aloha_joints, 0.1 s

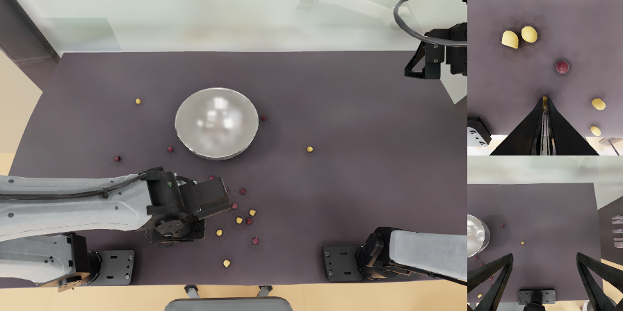R joints -14 78 99 -84 -6 -12, 279 -357 311, 47 0 -88, 0 -100 0, 98. L joints -70 87 43 -47 0 -71, 75 102 16, -1 2 -100, 2 -100 -2, 6. Camera -33 -2 617, 45 -2 -89, -2 -100 1
[-1.224, 1.527, 0.755, -0.818, 0.004, -1.244, 0.06, -0.236, 1.359, 1.731, -1.465, -0.111, -0.203, 1.00]

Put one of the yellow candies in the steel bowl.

[-1.218, 1.495, 0.806, -0.895, 0.001, -1.238, 0.06, -0.236, 1.359, 1.731, -1.465, -0.111, -0.203, 1.00]
